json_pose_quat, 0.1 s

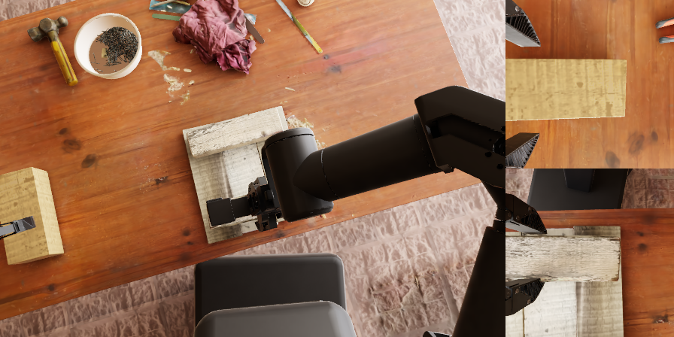R 273 30 63, -4 20 -98, 97 23 1, 60. L 222 577 99, 20 6 -98, 28 -96 0, 108. Camera 207 0 945, 17 4 -98, 1 -100 -4
{"right": {"position": [0.273, 0.030, 0.063], "rotation": [0.078, -0.615, -0.782, -0.068], "gripper": 0.060}, "left": {"position": [0.222, 0.577, 0.099], "rotation": [0.016, -0.984, -0.140, -0.106], "gripper": 0.108}}

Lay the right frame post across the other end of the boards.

{"right": {"position": [0.269, 0.032, 0.050], "rotation": [0.082, -0.613, -0.783, -0.064], "gripper": 0.019}, "left": {"rotation": [0.016, -0.984, -0.140, -0.105]}}
